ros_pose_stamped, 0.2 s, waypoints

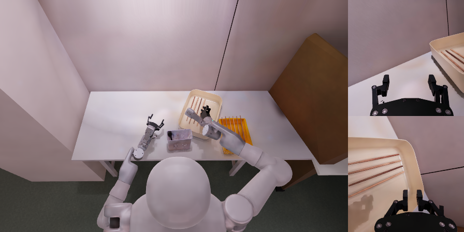R 618 -198 183, 89 2 -45, 41 -45 79, 16. L 588 97 137, 90 -43 8, -39 -88 -26, 69. Camera -81 16 1206, 54 -2 -84, -4 -100 0
right_pose: {position: {x: 0.6179, y: -0.1975, z: 0.1834}, orientation: {x: 0.724, y: 0.449, z: 0.450, w: 0.268}}
right_gripper: {position: 0.0156}
left_pose: {position: {x: 0.5877, y: 0.0972, z: 0.1374}, orientation: {x: 0.638, y: -0.234, z: 0.731, w: 0.066}}
left_gripper: {position: 0.0694}

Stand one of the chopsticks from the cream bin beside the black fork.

right_pose: {position: {x: 0.6243, y: -0.1954, z: 0.1690}, orientation: {x: 0.776, y: 0.384, z: 0.438, w: 0.240}}
right_gripper: {position: 0.0150}
